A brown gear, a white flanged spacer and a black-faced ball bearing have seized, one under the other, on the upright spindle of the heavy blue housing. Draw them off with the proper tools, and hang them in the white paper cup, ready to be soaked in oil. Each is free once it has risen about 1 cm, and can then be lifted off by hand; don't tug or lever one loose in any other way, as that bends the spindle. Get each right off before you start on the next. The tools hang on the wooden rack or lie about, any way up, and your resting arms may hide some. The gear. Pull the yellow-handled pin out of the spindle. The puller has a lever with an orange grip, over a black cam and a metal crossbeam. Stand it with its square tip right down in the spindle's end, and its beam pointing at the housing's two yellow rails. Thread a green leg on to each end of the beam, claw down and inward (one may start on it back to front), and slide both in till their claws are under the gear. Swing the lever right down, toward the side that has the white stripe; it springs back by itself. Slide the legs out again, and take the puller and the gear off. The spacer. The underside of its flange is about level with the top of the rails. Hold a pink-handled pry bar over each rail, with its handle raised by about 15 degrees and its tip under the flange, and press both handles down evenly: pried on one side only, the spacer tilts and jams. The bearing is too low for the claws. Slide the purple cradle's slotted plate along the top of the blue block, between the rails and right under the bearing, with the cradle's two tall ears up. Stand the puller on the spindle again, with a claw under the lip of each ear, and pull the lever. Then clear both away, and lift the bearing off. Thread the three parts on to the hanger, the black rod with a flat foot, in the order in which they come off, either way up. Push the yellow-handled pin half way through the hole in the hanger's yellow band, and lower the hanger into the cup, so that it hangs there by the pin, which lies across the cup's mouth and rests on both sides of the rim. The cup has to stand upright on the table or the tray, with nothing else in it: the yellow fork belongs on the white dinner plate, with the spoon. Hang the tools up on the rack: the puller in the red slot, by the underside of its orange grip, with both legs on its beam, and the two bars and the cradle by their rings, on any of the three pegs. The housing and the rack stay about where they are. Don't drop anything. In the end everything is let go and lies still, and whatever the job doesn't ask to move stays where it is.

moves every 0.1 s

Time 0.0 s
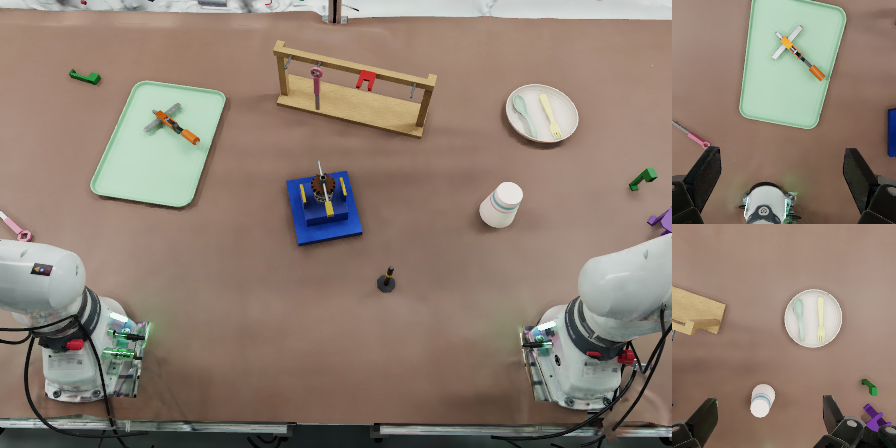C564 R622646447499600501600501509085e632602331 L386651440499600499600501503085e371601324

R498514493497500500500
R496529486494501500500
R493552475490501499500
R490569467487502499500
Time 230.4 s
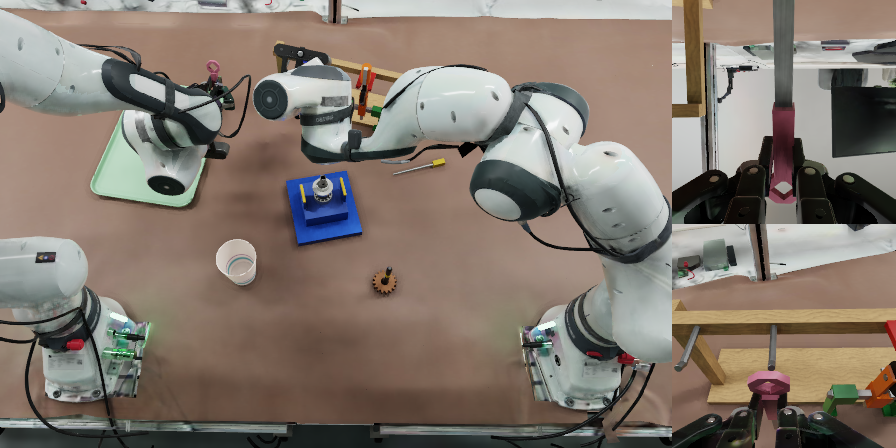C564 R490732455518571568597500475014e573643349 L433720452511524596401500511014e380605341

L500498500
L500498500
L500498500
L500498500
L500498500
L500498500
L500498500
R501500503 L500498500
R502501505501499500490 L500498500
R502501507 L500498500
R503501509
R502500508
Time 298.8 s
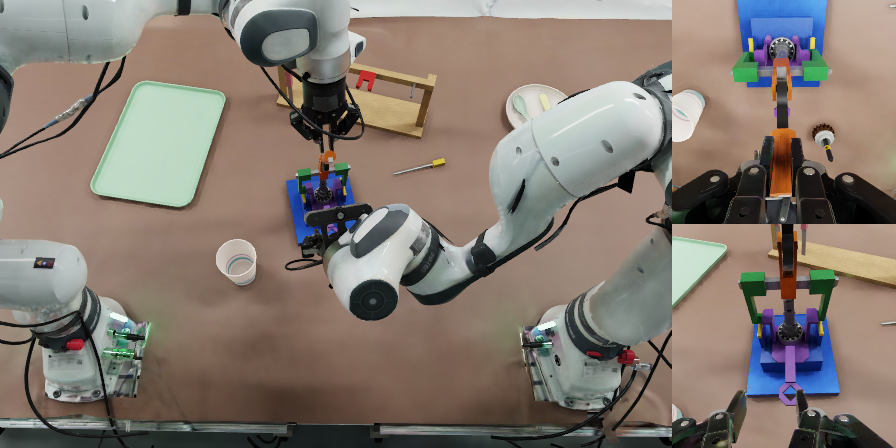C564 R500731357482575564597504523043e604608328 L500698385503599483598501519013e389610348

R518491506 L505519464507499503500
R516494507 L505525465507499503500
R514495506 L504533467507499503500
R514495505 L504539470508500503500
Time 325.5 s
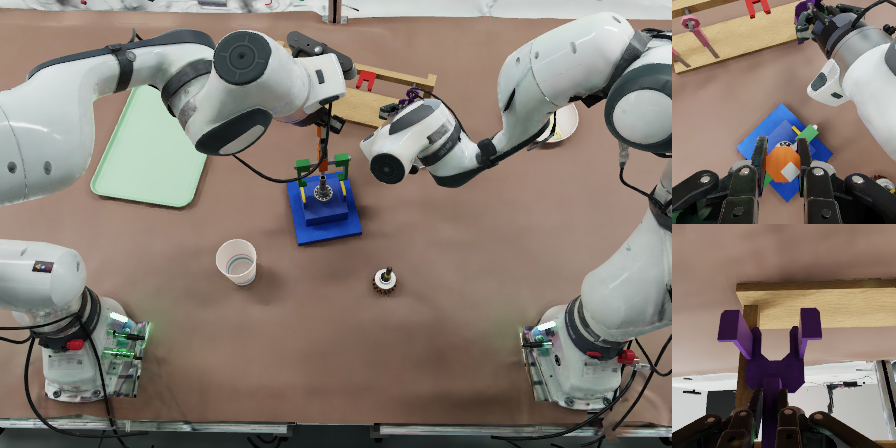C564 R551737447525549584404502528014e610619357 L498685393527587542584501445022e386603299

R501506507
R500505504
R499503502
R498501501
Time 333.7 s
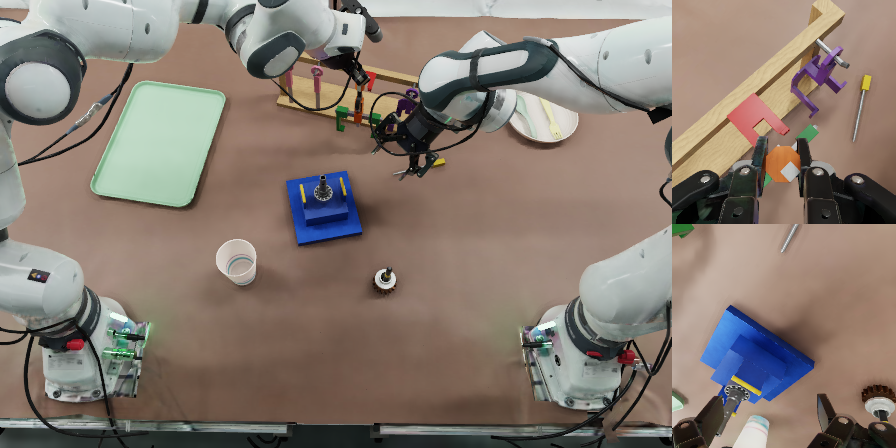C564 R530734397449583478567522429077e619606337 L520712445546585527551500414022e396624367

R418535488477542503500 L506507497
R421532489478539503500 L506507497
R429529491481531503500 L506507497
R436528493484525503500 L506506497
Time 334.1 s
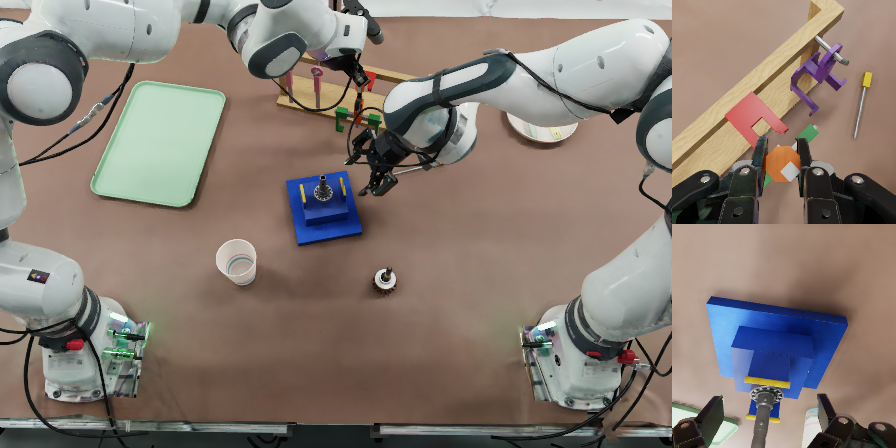C564 R511741394441579487532508406077e612611345 L520713444545585527550501413022e396625367

R446528495488516503500 L505504498
R453529496491510503500 L503502500
R459530496494505503500
R462530496496502503500
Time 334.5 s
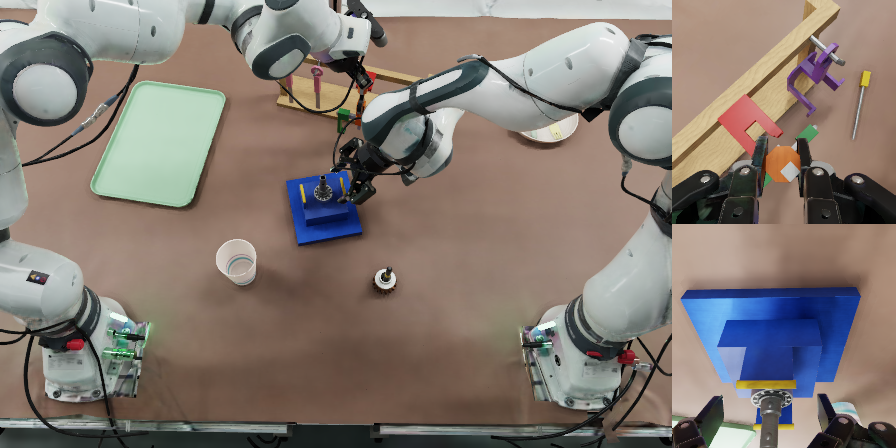C564 R503747393439578489521503402077e608616352 L522713444544586526549501413022e397626367

R468523496496500503500
R473517497497499503500
R478511498498498503500
R482507498498498503500
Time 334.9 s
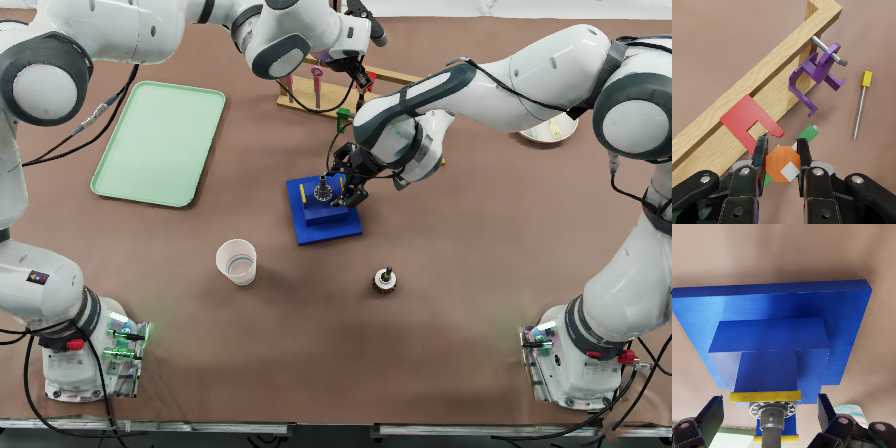C564 R500751393438578489519501402077e605620356 L521713444544586526550501413022e397626367

R483506497499498503500
R484507496499498502500
R484507496499498502500
R484507495498497502500
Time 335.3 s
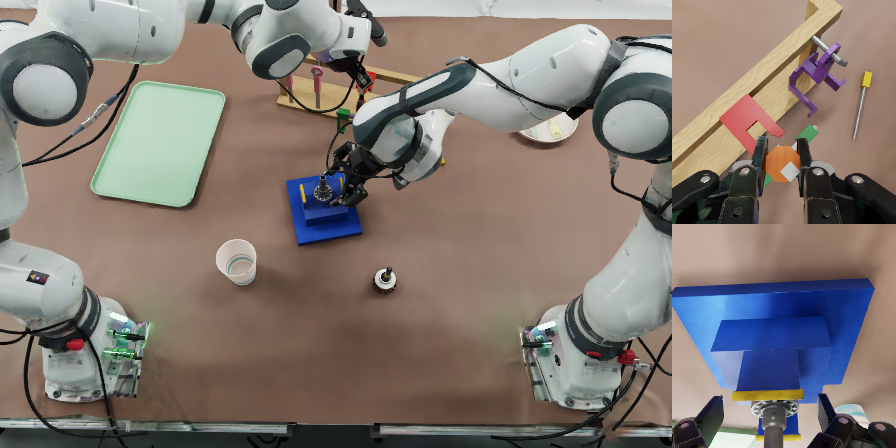C564 R499751393438578490518501402077e605620356 L521713444544586526550501414022e397626367

R484507495498497502500
R484507495498497502500
R484507495498497502500
R484507495498497502500
R484507495498497502500
R486507496498498502500
R490507498
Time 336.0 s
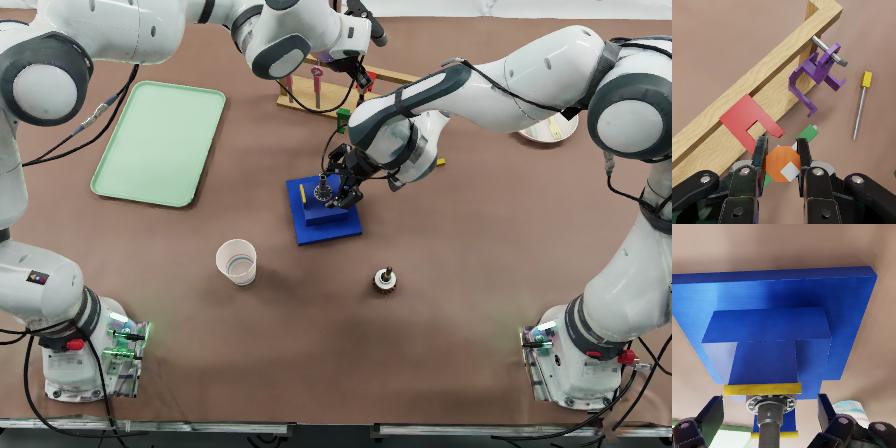C564 R496751392437577488519501402077e604621357 L521713444544586526550501414022e397626367

R495506500
R499503502
hold
hold
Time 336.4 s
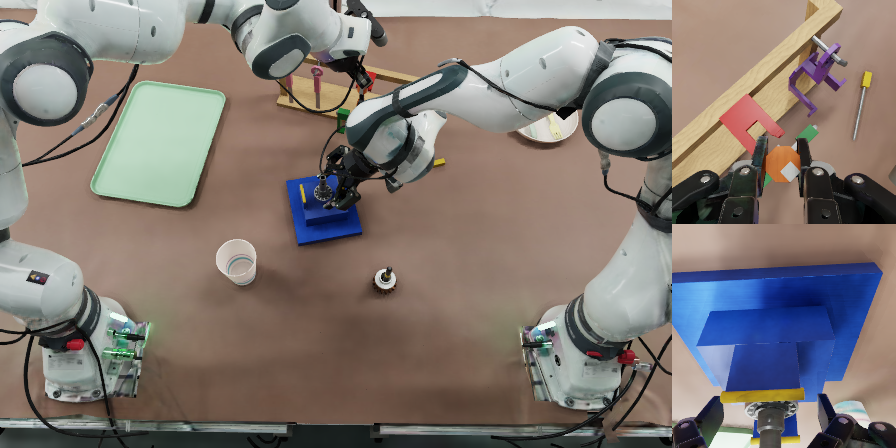C564 R495753392437577487519499402077e603623358 L521713444544586526550501414022e397626367

hold
hold
hold
R500500500501498501460 L500499502
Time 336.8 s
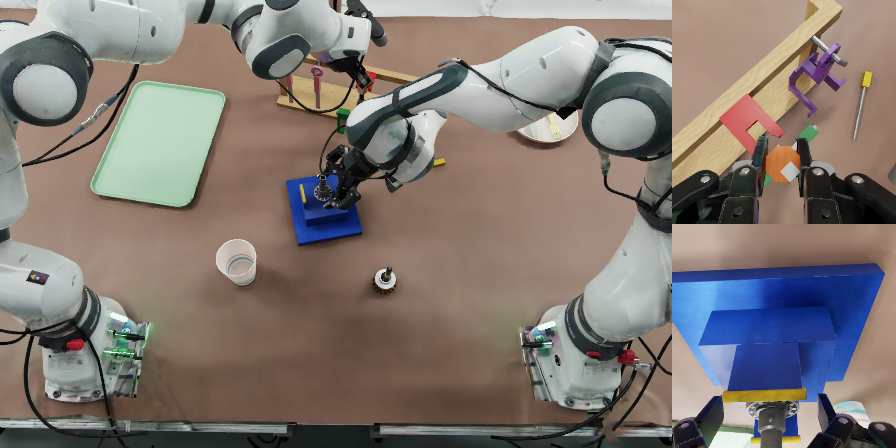C564 R495753392437577487520500402077e603623358 L521713444544586526550501414022e397626367

R500500500500499501460 L501499505
R500500500500499500460 L502499507501500500490
R500500500500500500460 L503500509
R500500500500500500460 L503501508
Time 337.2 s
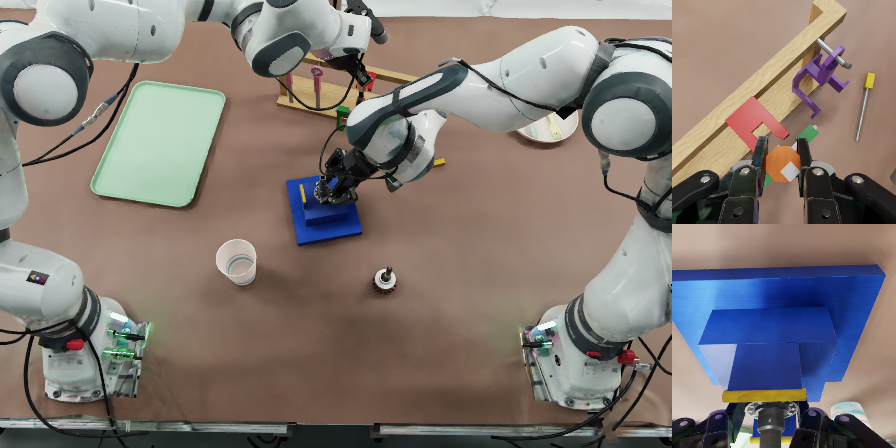C564 R495753392437577487521500402044e603623358 L521713446544586527551502414022e397626367

R500500500500500500460 L503502505
R500500500500500500460 L504503503
L504503502
L504503502
L503503503
R500489500 L503503503
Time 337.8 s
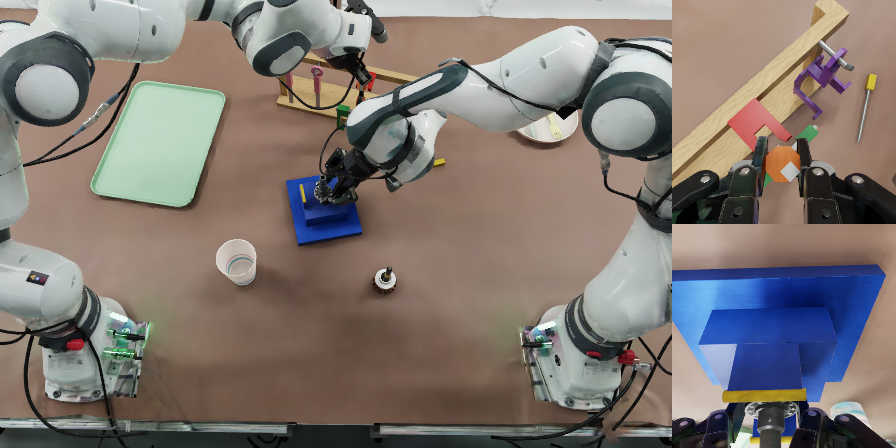C564 R495753392437577487521500402044e603623358 L521713446544586527551502414022e397626368

R500479500 L503503502
R500468500 L503502502
R501458500 L502502501
R501450500 L502501501
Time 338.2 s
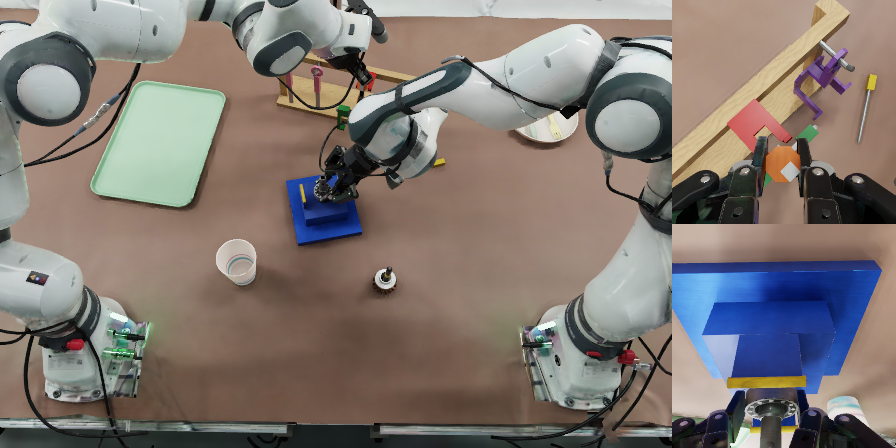C564 R495749392437576485522500403044e604621356 L522713446544586527551502414022e398626368

R501444500 L502501501
R501443500 L502501502
R504446498 L502501502
R500500500500500500490 L500500500
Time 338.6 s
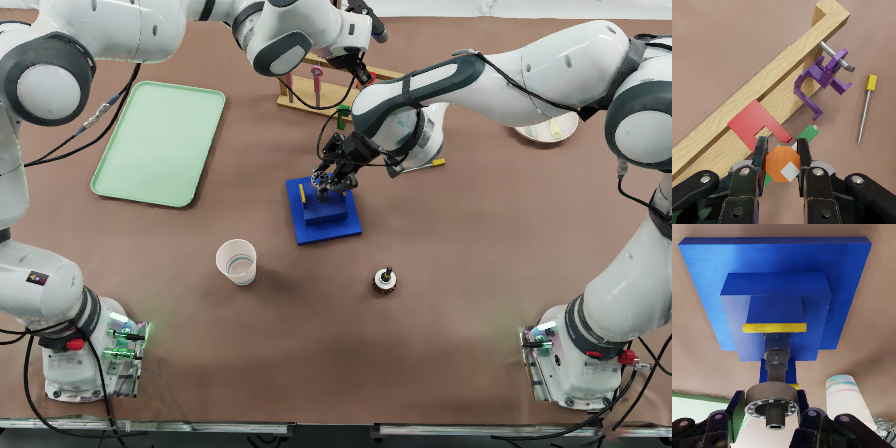C564 R494740393436575486523501403044e606616351 L522713446544586527551502414022e398626368

R500500500
R500506500
R500504500
R499502501
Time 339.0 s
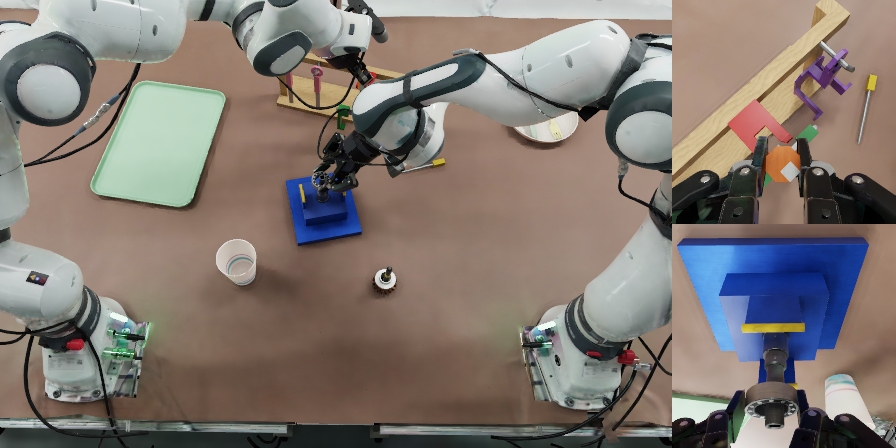C564 R494739393436575485523500403044e606616350 L522713446544586527551502414022e398626368

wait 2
R500497500 L501501500
R502494499 L501502501
R502489498 L501502501
R503483498 L501502501
R504476498 L501502501
R504469498 L501501501
R504463498 L501501501
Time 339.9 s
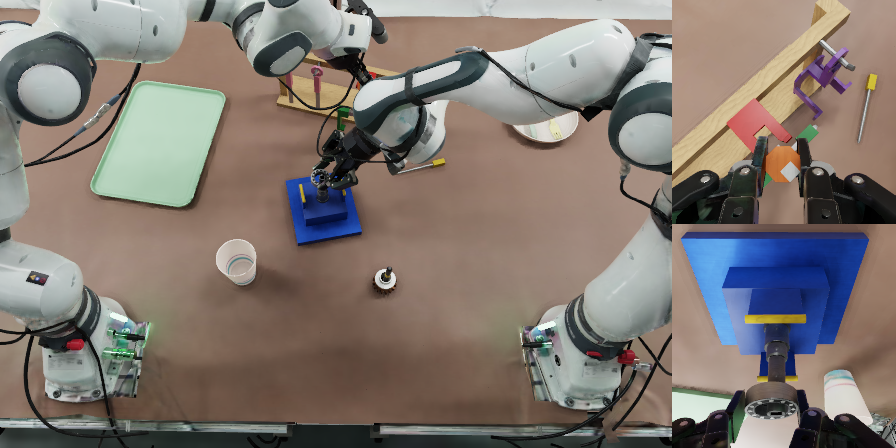C564 R494737393435575484524500403044e607615350 L522713446544586527551502414022e398627368

R504461497 L502500501
R509458491501499499490 L502500501
R514455485501496499490 L502499501
R530471465501488498490 L502499501
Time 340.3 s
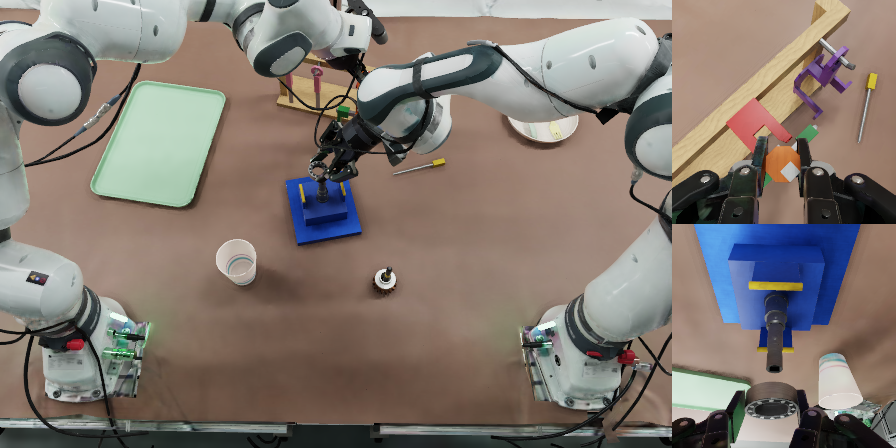C564 R492726391434573482528501404044e609611343 L522714446544586527550502414022e398627368

R549490448501481497490 L502499501
R565508435501475495490 L502499501
R573517430502472495490
R574519429502471496490
